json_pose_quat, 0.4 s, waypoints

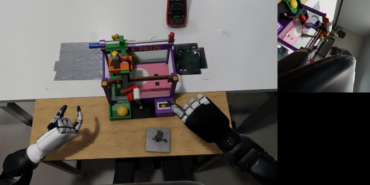R 377 -80 272, 68 64 -36, -1 50 87, 29, tips -6 87 169, -6 139 177, -16 97 119, -34 98 119, -51 98 109. L 417 204 165, 97 -22 9, -23 -90 38, 42, tips -14 88 171, -15 153 177, 1 103 122, 22 107 121, 38 110 118. Camera 149 -7 872, 40 1 -92, -3 -100 -3
{"right": {"position": [0.377, -0.080, 0.272], "rotation": [0.317, 0.177, 0.805, 0.469], "gripper": 0.029, "thumb": [-0.006, 0.087, 0.169], "index": [-0.006, 0.139, 0.177], "middle": [-0.016, 0.097, 0.119], "ring": [-0.034, 0.098, 0.119], "little": [-0.051, 0.098, 0.109]}, "left": {"position": [0.417, 0.204, 0.165], "rotation": [0.220, 0.674, 0.056, 0.704], "gripper": 0.042, "thumb": [-0.014, 0.088, 0.171], "index": [-0.015, 0.153, 0.177], "middle": [0.001, 0.103, 0.122], "ring": [0.022, 0.107, 0.121], "little": [0.038, 0.110, 0.118]}}

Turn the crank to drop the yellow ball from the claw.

{"done": true}
